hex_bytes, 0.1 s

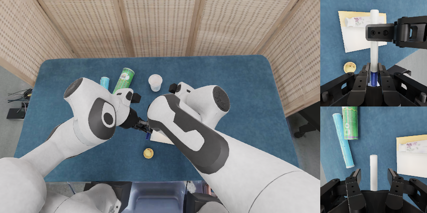R -22 670 218, -53 84 14, 81 55 -22, 50. L -56 671 158, 53 84 -14, 81 -54 -22, 13. Camera 878, -1 93 36, 100 1 0

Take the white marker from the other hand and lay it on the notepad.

8067F77FB800800800693800800800800800800FFF
